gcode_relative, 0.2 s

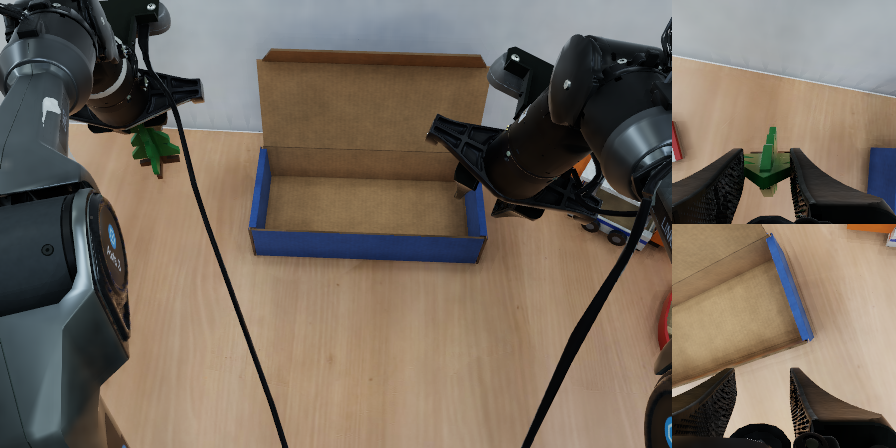R 352 -98 154, 29 17 -94, -32 -91 -26, 36. L 446 277 133, 42 5 -90, 20 -98 3, 31. Camera -30 23 655, 56 4 -83, 7 -100 0

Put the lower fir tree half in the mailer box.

T1 G91 G1 X-16.7 Y15.6 Z7.6 A11.0 B5.3 C-14.3 S43.4
T2 G91 G1 X-28.7 Y-46.7 Z6.0 A-4.7 B-0.9 C-5.0 S0.0
